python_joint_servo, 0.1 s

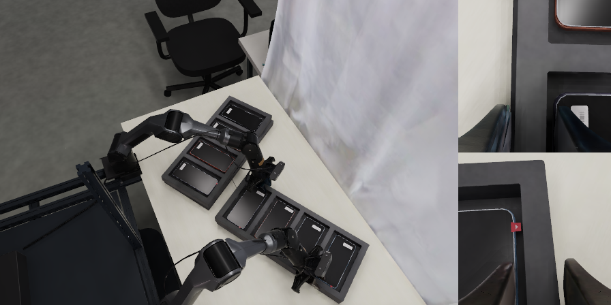R joints 8 116 -72 -59 48 106, 443 -395 67, 35 -60 -72, -86 -51 0, 28. L joints -30 138 -114 -15 53 35, 449 -22 64, 18 -35 -92, -87 -50 2, 28. Camera 79 -502 1200, 23 50 -84, 91 -41 0
right.servo_j([0.136, 2.018, -1.263, -1.026, 0.843, 1.851])
right.gripper.move(0.028)
left.servo_j([-0.532, 2.406, -1.994, -0.265, 0.927, 0.619])
left.gripper.move(0.028)

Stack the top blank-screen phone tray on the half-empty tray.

right.servo_j([0.137, 2.006, -1.274, -0.995, 0.855, 1.791])
left.servo_j([-0.535, 2.403, -2.017, -0.261, 0.926, 0.592])
